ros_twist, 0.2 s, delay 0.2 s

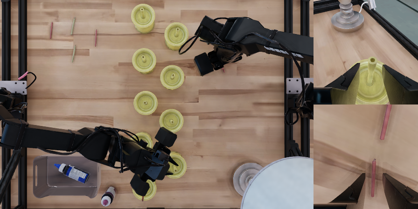R 137 -214 21, -8 -5 -100, 40 -92 2, 19. L -187 -47 116, -41 -75 -52, -88 48 1, 24. Camera -7 -5 852, 0 0 -100, 0 -100 0

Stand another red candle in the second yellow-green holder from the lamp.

right_twist: {linear: {x: 0.003, y: -0.001, z: -0.006}, angular: {x: 0.00, y: 0.00, z: 0.00}}
right_gripper: {position: 0.016}
left_twist: {linear: {x: -0.003, y: -0.003, z: -0.006}, angular: {x: 0.00, y: 0.00, z: 0.00}}
left_gripper: {position: 0.022}
